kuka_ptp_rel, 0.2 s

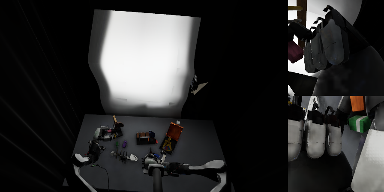R joints -51 -76 59 -34 24 -110, 388 -28 13, 43 4 -90, 5 -100 -2, 19, tips 32 97 74, 33 51 79, 25 75 10, 40 75 -2, 55 74 -17. L joints 69 -68 87 -44 -61 -1, 533 281 118, 46 -84 29, 88 48 -1, 21, tips 35 -97 68, 35 -48 71, 16 -73 11, 30 -72 -4, 44 -72 -18. Camera -44 45 1166, 68 1 -73, 5 -100 3

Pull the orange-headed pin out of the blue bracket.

R: GRIP(35.7)
L: PTP_REL {A1 -0.08, A2 0.01, A3 -0.18, A4 -0.33, A5 -0.17, A6 0.30}
L: GRIP(39.6)
